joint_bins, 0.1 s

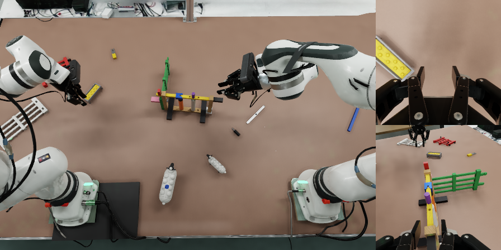R joints 17 -5 23 -144 99 147 -121, 377 -111 229, 12 78 -61, 97 -21 -9, 34. L joints 32 2 -26 -146 -20 134 95, 392 518 105, -18 -29 -94, -93 -25 26, 48. Camera -85 30 1055, 34 0 -94, -1 -100 0

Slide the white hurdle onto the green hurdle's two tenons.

129 124 129 129 134 132 149 99 131 132 134 131 147 130 112 137
